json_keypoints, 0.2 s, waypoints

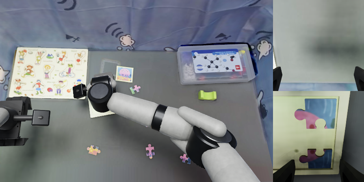R 433 98 24, 2 1 -100, 98 20 2, 53. L 302 331 138, 0 0 -100, -100 -4 0, 89. Camera 230 -6 743, 29 -1 -96, 1 -100 1
{"right": {"points": [431.6, 96.9, 143.5, 397.8, 90.4, 22.9, 469.1, 105.1, 24.1]}, "left": {"points": [301.8, 331.2, 257.9, 247.3, 329.2, 137.8, 356.6, 333.5, 138.0]}}

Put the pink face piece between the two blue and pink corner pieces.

{"right": {"points": [430.1, 95.5, 167.5, 395.5, 88.3, 47.1, 467.4, 103.2, 47.9]}, "left": {"points": [302.3, 331.0, 258.0, 247.2, 329.4, 138.2, 356.5, 333.6, 137.8]}}
